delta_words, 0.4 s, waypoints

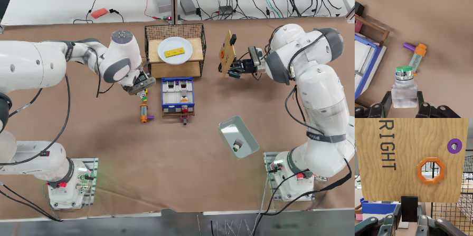R 228 918 693, -100 0 -7, -7 0 100, 26. L -188 871 532, 0 100 1, -87 1 -50, 39. Camera 1055, -1 91 40, 100 1 0

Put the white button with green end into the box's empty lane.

R left 1 away 1 tipaway 0 close 26 L right 70 away 10 cw 12 close 38
